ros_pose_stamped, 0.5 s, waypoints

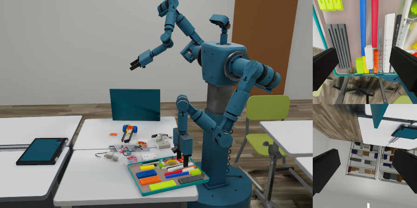R 498 -339 418, 78 -34 -52, 30 94 -15, 72. L 459 421 90, -2 0 -100, -1 -100 0, 72. Camera 1036 1614 876, -32 -88 -34, -94 34 0
right_pose: {position: {x: 0.4980, y: -0.3389, z: 0.4175}, orientation: {x: 0.099, y: 0.867, z: -0.141, w: 0.468}}
right_gripper: {position: 0.0720}
left_pose: {position: {x: 0.4592, y: 0.4208, z: 0.0900}, orientation: {x: -1.000, y: 0.004, z: 0.012, w: 0.002}}
left_gripper: {position: 0.0720}

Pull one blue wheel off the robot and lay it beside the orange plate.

right_pose: {position: {x: 0.5636, y: -0.2059, z: 0.2975}, orientation: {x: 0.109, y: 0.881, z: -0.101, w: 0.449}}
left_pose: {position: {x: 0.4593, y: 0.4207, z: 0.0900}, orientation: {x: -1.000, y: 0.003, z: 0.012, w: 0.003}}
